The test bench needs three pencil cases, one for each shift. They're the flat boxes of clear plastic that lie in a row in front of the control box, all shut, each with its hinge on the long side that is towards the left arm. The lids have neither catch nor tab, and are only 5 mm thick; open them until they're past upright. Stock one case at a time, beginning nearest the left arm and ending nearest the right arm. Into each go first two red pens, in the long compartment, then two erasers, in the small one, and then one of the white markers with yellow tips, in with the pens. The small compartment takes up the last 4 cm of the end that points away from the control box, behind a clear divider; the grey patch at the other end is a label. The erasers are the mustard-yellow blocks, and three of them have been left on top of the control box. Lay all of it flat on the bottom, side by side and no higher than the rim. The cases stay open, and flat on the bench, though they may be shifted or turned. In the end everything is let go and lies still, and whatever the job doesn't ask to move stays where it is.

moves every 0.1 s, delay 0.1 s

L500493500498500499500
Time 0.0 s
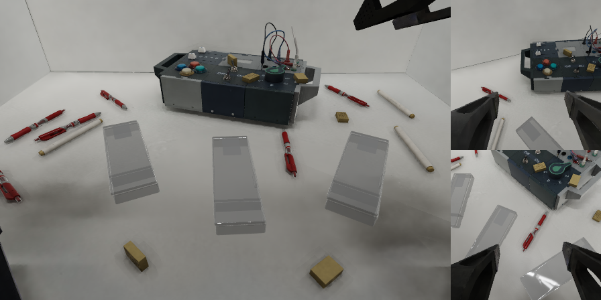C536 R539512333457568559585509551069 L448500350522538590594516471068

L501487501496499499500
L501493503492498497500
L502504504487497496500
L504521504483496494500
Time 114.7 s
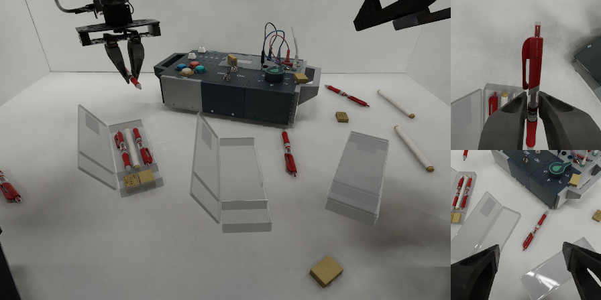C536 R539512333457569559585509551069 L452558388499600500589501546009

L523493477501506500491
L528492474501506500491
L523493480501505500491
L523494480501505500491
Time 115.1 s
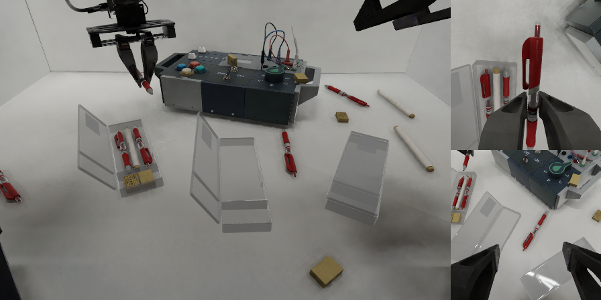C536 R539512333457569559585509551069 L462557378499600500592501539009

L523494477501506500491
L528494473501507499491
L523494480501506499491
L523495479501505500491
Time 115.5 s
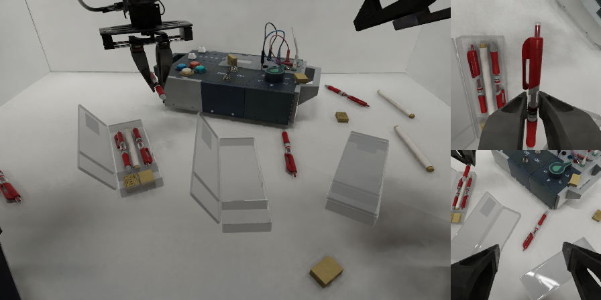C536 R539512333457569559585509551069 L470556370499600500595501532009

L524496476501505500491
L529495473501507500491
L523495480501506500491
L522495479501505500491
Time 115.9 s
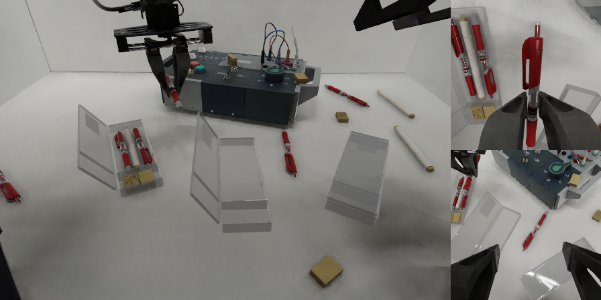C536 R539512333457569559585509551069 L478555362499600500597501526009

L523496477501505500491
L529496472500507500491
L523496479500506500491
L522501479500506500491
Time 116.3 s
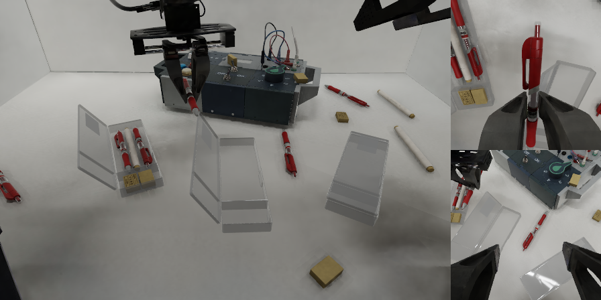C536 R539512333457569559585509551069 L488554352499600501598501518009

L523506477500506500491
L528509472501508500491
L521508479500506500491
L516518483500506500491
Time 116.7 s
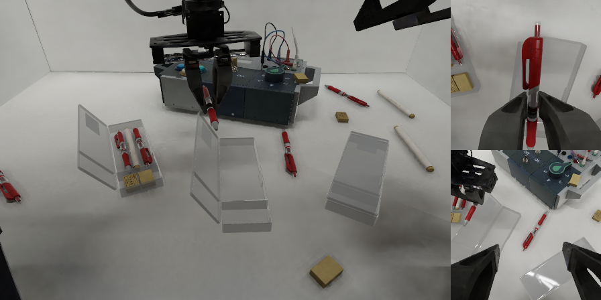C536 R539512333457569559585509551069 L497555344500600502599500510009

L513530485499505500491
L513537484499506501491
L512530486499505501491
L507528490499504501491
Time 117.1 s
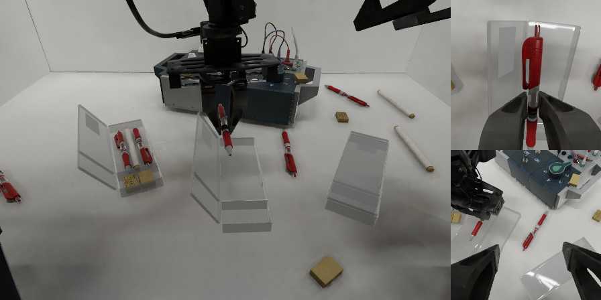C536 R539512333457569559585509551069 L501562340501600502600499505009

L503527494499503501491
L500527496
L500523497
L499520496499502501491
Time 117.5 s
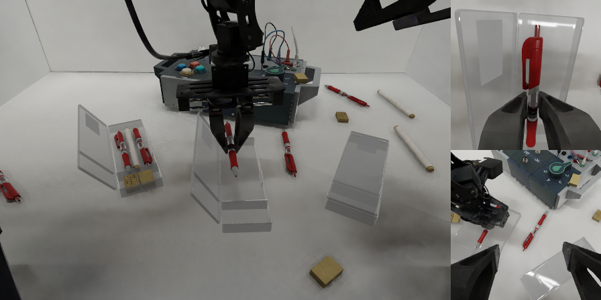C536 R539512333457569559585509551069 L503571339501600502600499503009

L500517496499503501491
L499515496
L499514496
L499514496
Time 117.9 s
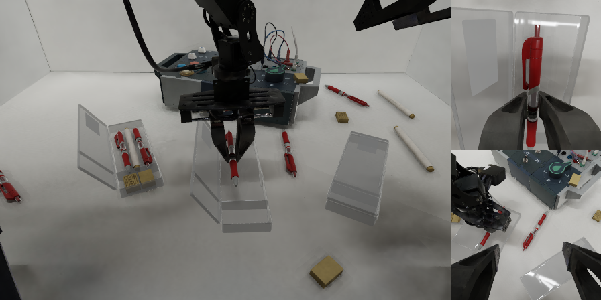C536 R539512333457569559585509551069 L503574338501600502600499501009

L499514496499502502491
L499511496
L498509497
L499506498
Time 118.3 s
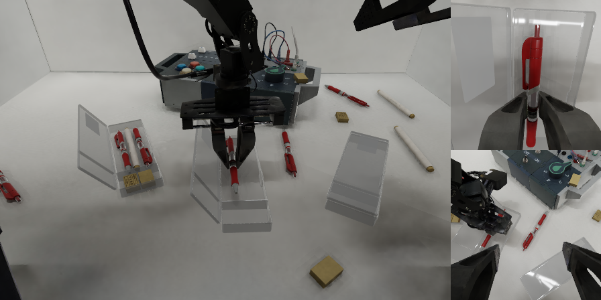C536 R539512333457569559585509551069 L503577338500600502600500500009

L499505499
L499505499
L499504499
L499503499
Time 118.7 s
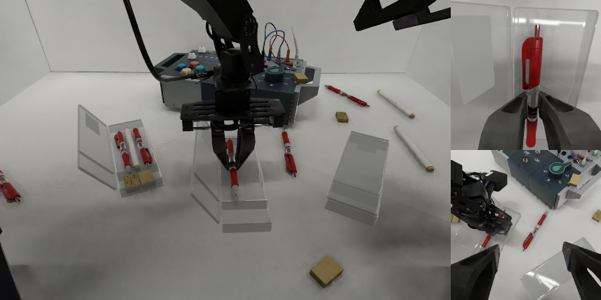C536 R539512333457569559585509551069 L503577337499600501600501500009

hold
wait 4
L501500500501500499514
L501500500501500499507
L499500499500500500505
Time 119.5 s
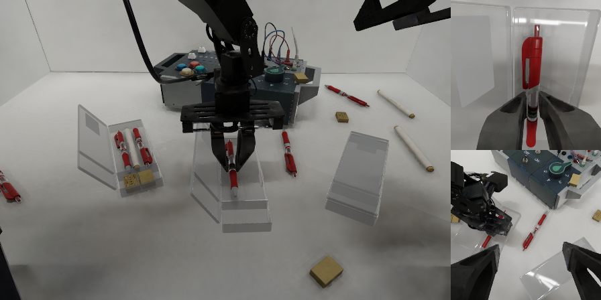C536 R539512333457569559585509551069 L504578338500600502600500499018

L498500498
hold
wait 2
L500488500
L501476500
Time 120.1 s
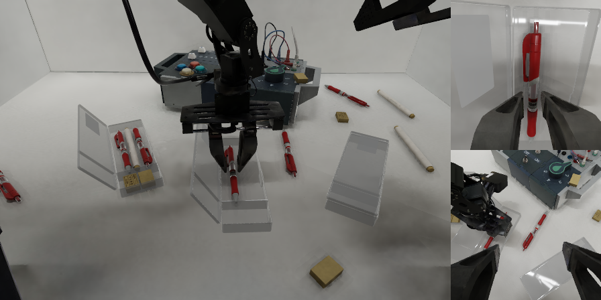C536 R539512333457569559585509551069 L503578337499600501600501499017

L501456502501496499500
L503443503501492499500
L492440503501488499500
L483440503501486498500
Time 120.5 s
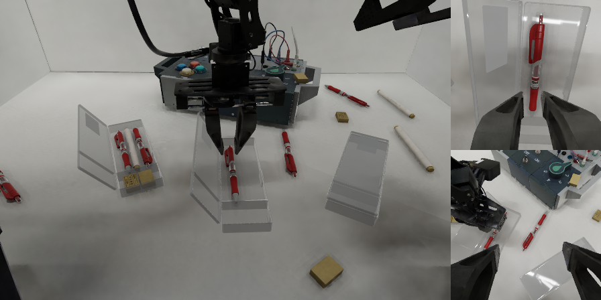C536 R539512333457569559585509551069 L502565336498600500600502505017

L470460504501487498500
L459480503501488499500
L456493503501489499500
L469496503501492499500
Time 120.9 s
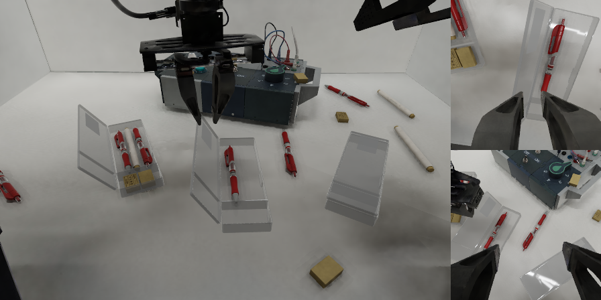C536 R539512333457569559585509551069 L492553336499600501598501517017

L470498502500493500500
L465499501500492500500
L458499502500491499500
L469499503501493499500
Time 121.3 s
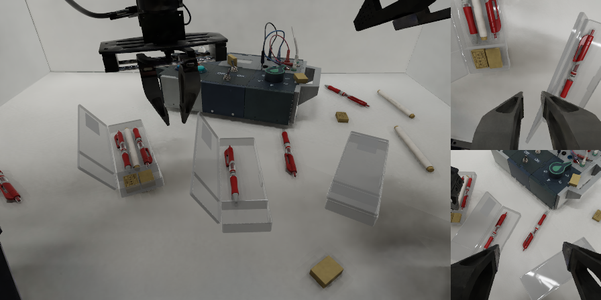C536 R539512333457569559585509551069 L479553335499600500596501527017

L469499502501493500500
L465500500500493500500
L457499501500491500500
L468500502500493500500
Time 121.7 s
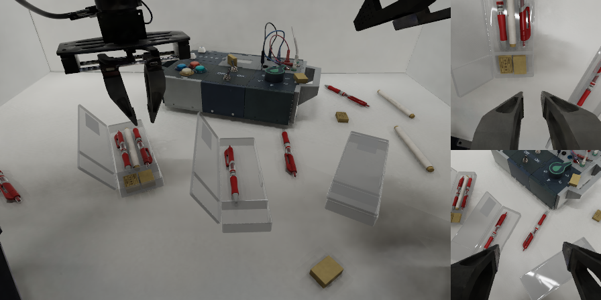C536 R539512333457569559585509551069 L467552335499600501594501534017

L468500501500493500511
L465501499500493500511
L457500501500490500507
L469501501500492500500
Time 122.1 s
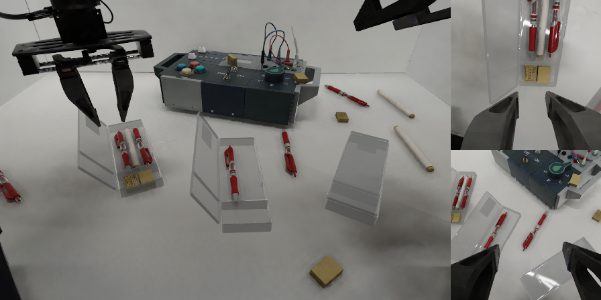C536 R539512333457569559585509551069 L455552335498600501591501541027

L469501500500493499500
L465501499500493499500
L457501500500490500500
L469501500500492500500
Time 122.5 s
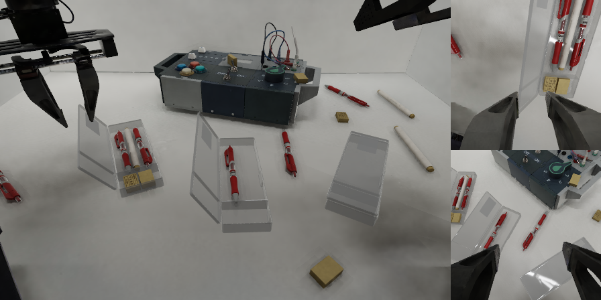C536 R539512333457569559585509551069 L446552335499600501589500546027

L469501499500493500500
L465501499500493500500
L456501499500490500500
L468501500499492500500
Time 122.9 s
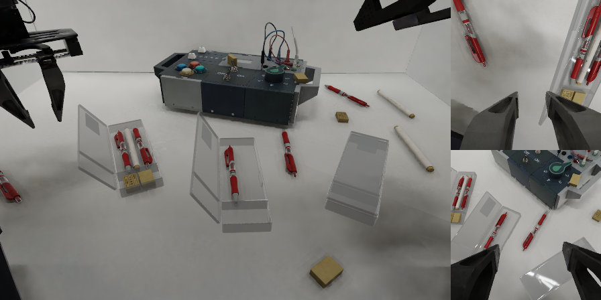C536 R539512333457569559585509551069 L434552335498600502585500553027

L469504499499492500500
L466505499500492499500
L457507499500490499500
L469506498499492500500
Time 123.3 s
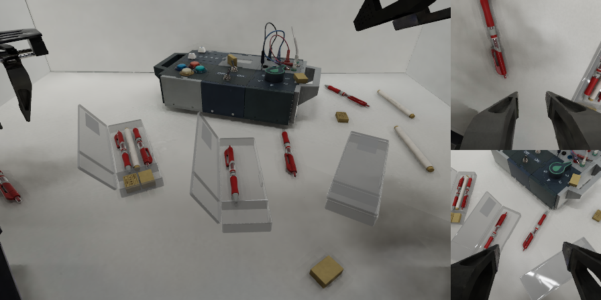C536 R539512333457569559585509551069 L423552335498600502580500560027

L475516498499492500500
L476526499499493500500
L472531498499491499500
L478523498499492499500
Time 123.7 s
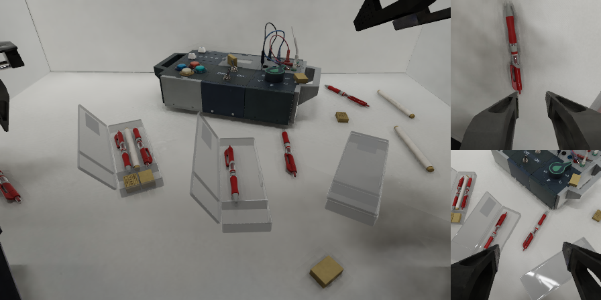C536 R539512333457569559585509551069 L412559335498600502574500567027

L487522498499494499500
L493523498499496499500
L495523498499496500500
L495520498499496500500
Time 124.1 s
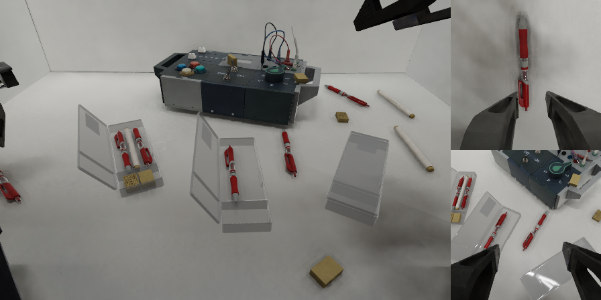C536 R539512333457569559585509551069 L409565335498600502572500570027

L495517498499497500500
L496514497499497499500
L496512497499497499500
L496512496499497499500
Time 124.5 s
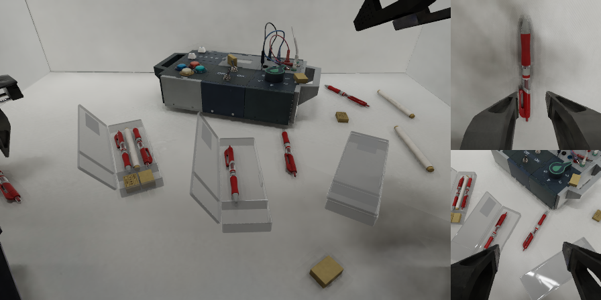C536 R539512333457569559585509551069 L409570335498600502570500571027

L496512497499497499500
L497512497499497500500
L497509497
L498506496
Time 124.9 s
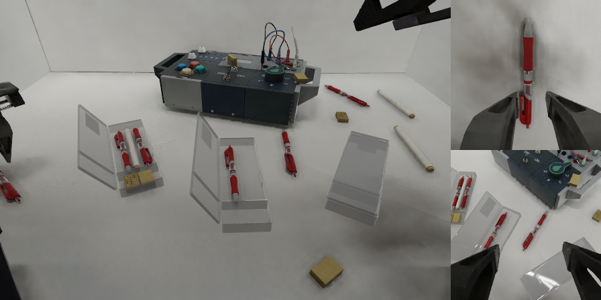C536 R539512333457569559585509551069 L408573336498600502569500572027

L499504496
L499504497
L498504498
L498504497
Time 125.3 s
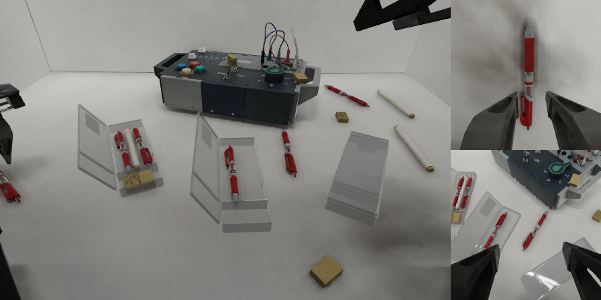C536 R539512333457569559585509551069 L408573335498600502569500572027

L498502498
L498501499
hold
hold
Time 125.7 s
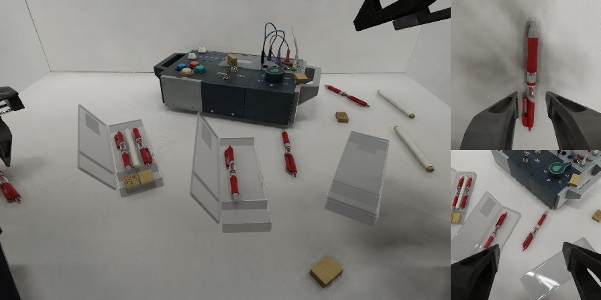C536 R539512333457569559585509551069 L407574335498600501568501573027

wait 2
L500507501
L500513502
L500514503
L500512502
L500508502
